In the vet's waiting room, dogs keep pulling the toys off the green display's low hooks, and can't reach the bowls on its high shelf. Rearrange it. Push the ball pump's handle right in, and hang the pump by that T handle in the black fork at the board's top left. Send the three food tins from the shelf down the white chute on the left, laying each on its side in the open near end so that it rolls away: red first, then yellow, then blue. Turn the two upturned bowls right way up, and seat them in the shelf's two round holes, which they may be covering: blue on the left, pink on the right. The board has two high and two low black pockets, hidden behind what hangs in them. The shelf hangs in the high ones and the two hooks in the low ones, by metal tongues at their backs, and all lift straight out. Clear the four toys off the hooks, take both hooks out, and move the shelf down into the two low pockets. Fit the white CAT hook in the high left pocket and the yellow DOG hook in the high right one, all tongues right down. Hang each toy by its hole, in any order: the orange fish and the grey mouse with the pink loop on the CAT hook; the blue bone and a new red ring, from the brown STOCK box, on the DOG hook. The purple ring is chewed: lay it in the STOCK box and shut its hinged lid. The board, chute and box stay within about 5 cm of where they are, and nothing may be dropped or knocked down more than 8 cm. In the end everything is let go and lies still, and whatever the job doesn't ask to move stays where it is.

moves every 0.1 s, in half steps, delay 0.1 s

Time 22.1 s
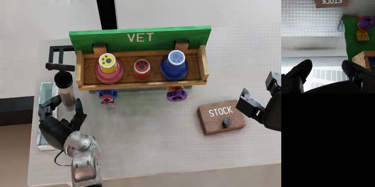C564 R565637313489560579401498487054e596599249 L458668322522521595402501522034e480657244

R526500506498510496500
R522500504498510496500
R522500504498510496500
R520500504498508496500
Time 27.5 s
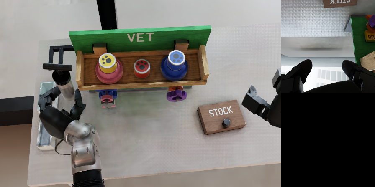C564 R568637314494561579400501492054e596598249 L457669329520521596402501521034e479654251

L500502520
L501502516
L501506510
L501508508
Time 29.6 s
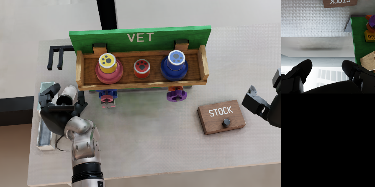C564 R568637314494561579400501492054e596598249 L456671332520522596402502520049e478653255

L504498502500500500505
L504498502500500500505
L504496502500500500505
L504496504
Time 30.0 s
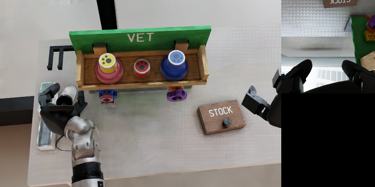C564 R568637314494561579400501492054e596598249 L456671332520522596402502520049e478653255

L504496504
L504498504
L504498502
L506498505
L506496505
L504498504
L506498505
L506498503
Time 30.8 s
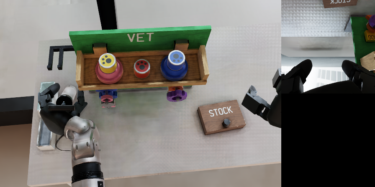C564 R568637314494561579400501492054e596598249 L456671332520522596402502520050e478653255

L504496504
L504496504
L506496505
L506496505
L506496505
L506496505
L504496504
L503492506504502500500
L501486510506502499500
L501480514510504499496
L498478518512504497500
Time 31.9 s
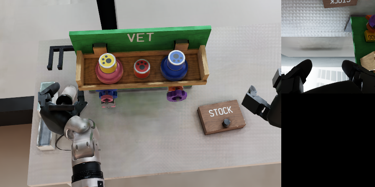C564 R568637314494561579400501492054e596598249 L456670333520520596402501520050e478653255

L500480518512506497494
L500480518514506495495
L498482518516506495494
L498482518516504495495
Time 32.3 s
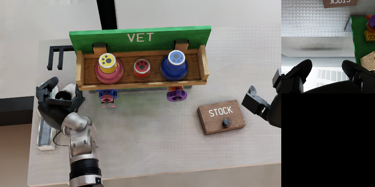C564 R568637314494561579400501492054e596598249 L455668335523513596403502523047e477652257

L498484518514504495495
L499486516514504497500
L499488514512504497500
L501492510508502499500
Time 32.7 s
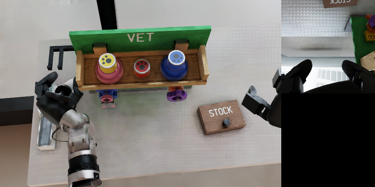C564 R568637314494561579400501492054e596598249 L454666337525505597403502525043e477650259

L501492508
L501494506
L501494506
L502492504
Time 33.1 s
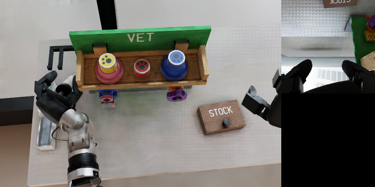C564 R568637314494561579400501492054e596598249 L454666338525503597403502525043e476650259

L504492504
L504492504
L504496504
L504496504
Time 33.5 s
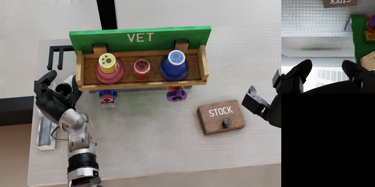C564 R568637314494561579400501492054e596598249 L454666338525503597403502525043e476650260

L504496504
L504494504
L504494504
L502496504
L504494504
L504496502
L502496502
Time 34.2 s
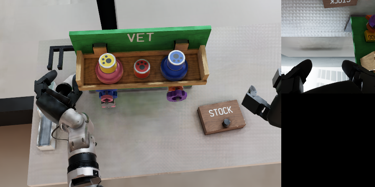C564 R568637314494561579400501492054e596598249 L454665338525503597403502525043e476650260

L502496502
L502496502
L502496502
L502496502
L502498502
L502498502
L502498502
L502496502
L502496502
L502496502
L502496502502500498485
L502496502502500500485
L502498502502500500490
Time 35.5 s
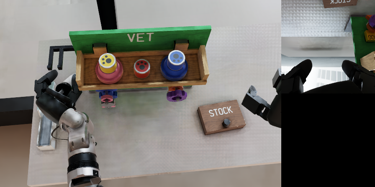C564 R568637314494561579400501492054e596598249 L454665338525502597403502525036e476650260

hold
L502498502
L502496502
L502496502
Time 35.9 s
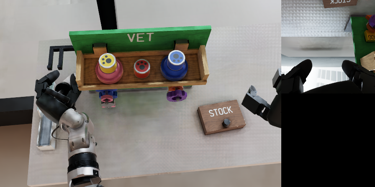C564 R568637314494561579400501492054e596598249 L454665338525502597403502525031e476649260

L502498502500502500486
L502498502500502500486
L502498502500500500488
L500496500500500500490
L500496500500500500492
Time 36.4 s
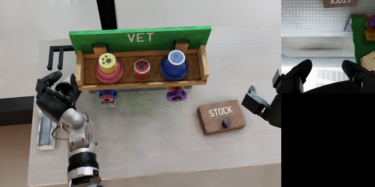C564 R568637314494561579400501492054e596598249 L454665339526502597403502526025e476649260

L502496500502500500492
L500502500500500500493
L500502500500500500479
hold
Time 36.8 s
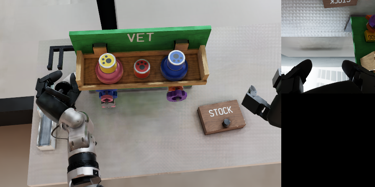C564 R568637314494561579400501492054e596598249 L454665339526502597403502526023e476649260

L500498500500500500481
L500498500500500500484
L500498500500500500485
L500500500500500500486
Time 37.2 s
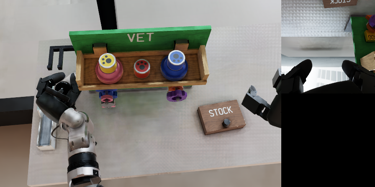C564 R568637314494561579400501492054e596598249 L454665339526502597403502526017e476650260

L500500500500500500486
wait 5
R474516494489506513500 L501494490
R449536489476512526500 L502486482
R429548484466518539500 L505476462498502498490
R425552481462522541500 L507470450496506498490
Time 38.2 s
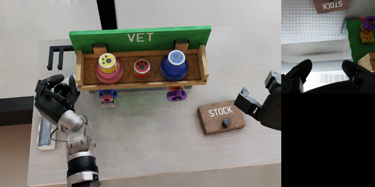C564 R563641313492567574400491497054e596600250 L454664336525503597403502525017e476652256

R427548481460522541500 L508466430492512495490
R427546481458522540500 L511466421491516493490
R431544484458522538500 L522468416487522491490
R433542484458522538500 L530470416485526489490
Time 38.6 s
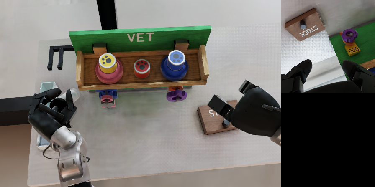C564 R549649310482580558406468515054e596607255 L454660323531507595405507530017e476656245

R441536485461520535500 L542476432485530487490
R449532485463520531500 L549484442485530485490
R447530485463520533500 L562494457486530483490
R443528487461520535500 L572504462484532482490
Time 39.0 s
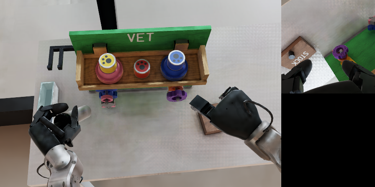C564 R539656308470587540418455536054e593615260 L462656312548512587413517546017e475658236

R443526489461520537500 L585508474482532482490
R443524489459520536500 L594514478482532480490
R447524491459522536500 L598514485482530480490
R448522493459522534500e472558503 L597514489484528482490
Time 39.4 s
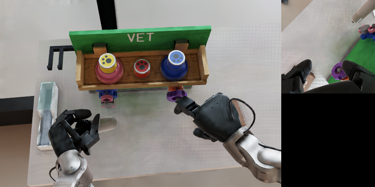C564 R529662305455586523435451558054e590624263 L476656308564513575425530559017e477658236

R468512497474514522500e482540498 L563510492489518489490e518500506
R488500501491506511500e492516497 L531510493492508495490e502500498
R498490504e500500500 L509506495e491500493
R476500498489506515500 L535508493495508491490
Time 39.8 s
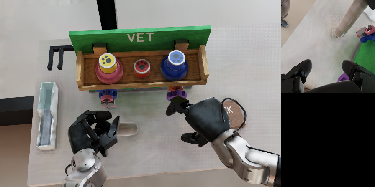C564 R524665305447583514447454571054e586631263 L486657307572514568432536564017e480658237

R476500496489504515500e488518503 L533508495495506491490e506500497
R484498499493502509500e492510503 L522508496495504493490e502500496
R496494500e500500502 L509508495e492500495
R476502496487506515500 L533506493495508491490
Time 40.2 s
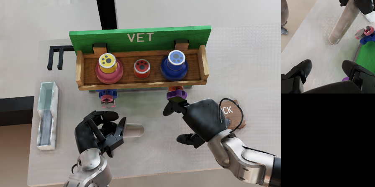C564 R522666305443581510452456576054e585634263 L490657307574513566435539565017e480658237

R460510496471514528500 L533506493495508491490
R452514498463520535500 L523508494495504493490
R458514502463520533500 L508508497
R462514503463520533500 L504506496
